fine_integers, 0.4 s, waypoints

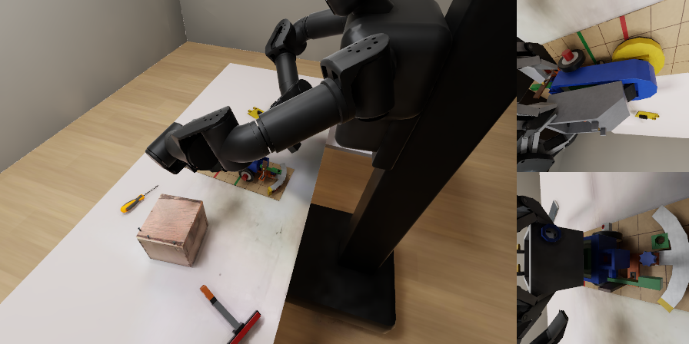R 328 -5 171, 59 -8 -81, 14 99 1, 80. L 372 91 158, -38 -73 -57, -17 -55 82, 50. Camera 57 743 851, 21 -65 -73, -95 -31 0
32767,-504,17068,1767,25013,-492,8017,37151,9056,15827,21576,-4065,-3337,4960

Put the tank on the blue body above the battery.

32402,-406,16104,1700,24304,-551,3934,37158,9080,15809,21584,-4072,-3329,4970
